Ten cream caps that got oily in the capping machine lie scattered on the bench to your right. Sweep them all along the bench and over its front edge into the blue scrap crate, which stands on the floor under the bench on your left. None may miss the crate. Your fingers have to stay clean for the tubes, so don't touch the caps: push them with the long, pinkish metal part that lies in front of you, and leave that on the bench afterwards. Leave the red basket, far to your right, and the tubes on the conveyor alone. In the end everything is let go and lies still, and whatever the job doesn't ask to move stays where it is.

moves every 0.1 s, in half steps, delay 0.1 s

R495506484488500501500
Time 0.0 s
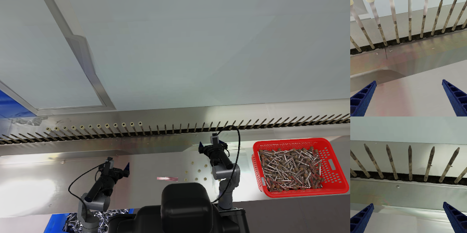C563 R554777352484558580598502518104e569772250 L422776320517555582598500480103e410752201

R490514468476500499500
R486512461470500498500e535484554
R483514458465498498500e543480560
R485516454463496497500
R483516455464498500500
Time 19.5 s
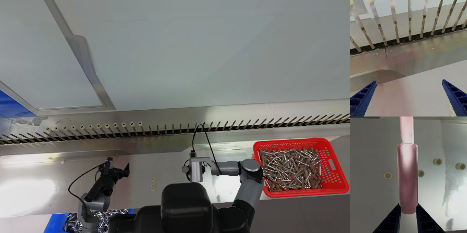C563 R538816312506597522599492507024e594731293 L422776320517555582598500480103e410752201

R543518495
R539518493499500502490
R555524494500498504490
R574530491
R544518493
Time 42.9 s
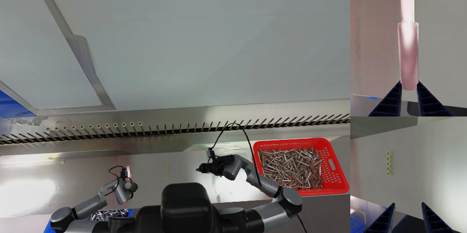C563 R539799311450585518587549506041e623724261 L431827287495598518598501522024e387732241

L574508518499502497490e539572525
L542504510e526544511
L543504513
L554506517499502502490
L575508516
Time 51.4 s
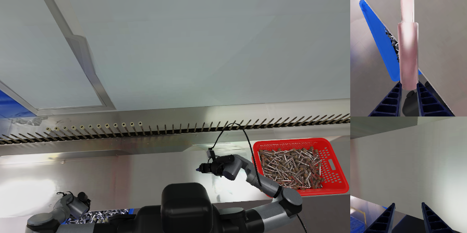C563 R539799311450585518587549506041e623724261 L362824254473596497555517582023e382695233

hold
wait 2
L500524518506500496490
L497546537511500492490
L497542537510498494490
L492540541511498497490
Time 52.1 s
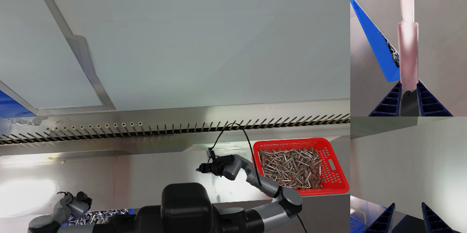C563 R539799311450585518587549506041e623724261 L362831259477597502555511583023e381702231

L496550547513500493490
L496554552515500492490
L492530529508498497490
L495536518505498498490
L496554521506500496490
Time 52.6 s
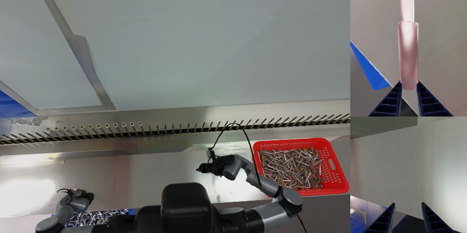C563 R539799311450585518587549506041e623724261 L361842268481598510555502583023e382715230

L500554513
L494538508
L495518504500500500528
L499506502500500500528
L501502498500500500523
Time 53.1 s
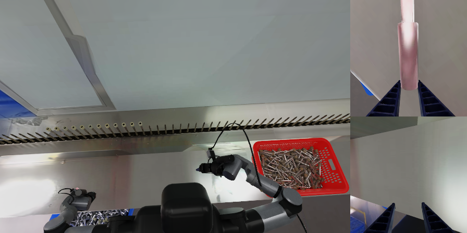C563 R539799311450585518587549506041e623724261 L361850269483598512555500583045e383724230

L502502501500500500505
L502502501
hold
hold
L506466496
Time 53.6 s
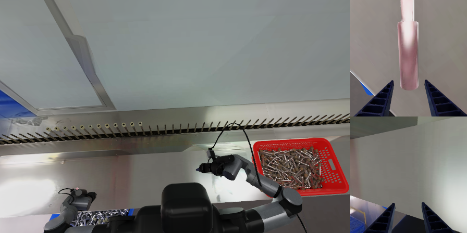C563 R539799311450585518587549506041e623724261 L361850269483598512555500583050e383721230

L511434492
L514412491
L522408489
L522410489e499394511
L522414489e510394525
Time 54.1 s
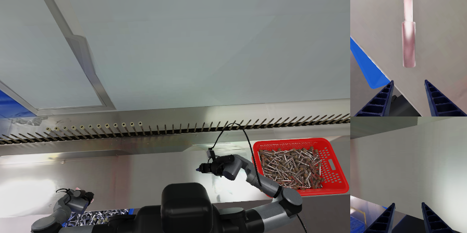C563 R539799311450585518587549506041e623724261 L364829267482598512555500584050e381703231

L515452492
L505486494
L503502495
hold
hold
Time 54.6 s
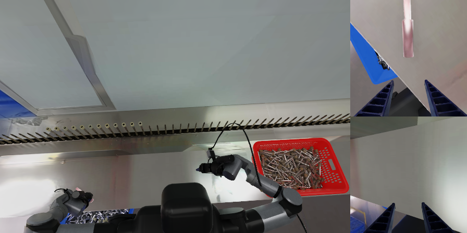C563 R539799311450585518587549506041e623724261 L366823266483598512555500583050e382693233

hold
hold
hold
hold
hold
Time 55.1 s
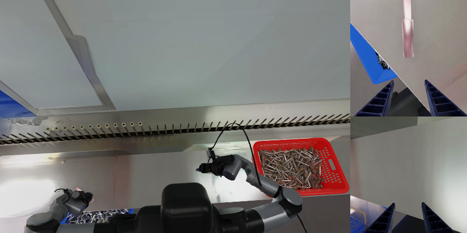C563 R539799311450585518587549506041e623724261 L366823266483598512555500583050e382693233

hold
hold
hold
hold
hold
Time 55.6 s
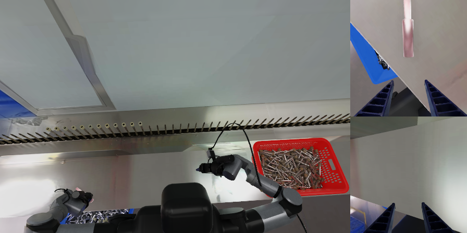C563 R539799311450585518587549506041e623724261 L366823266483598512555500583050e382693233

done
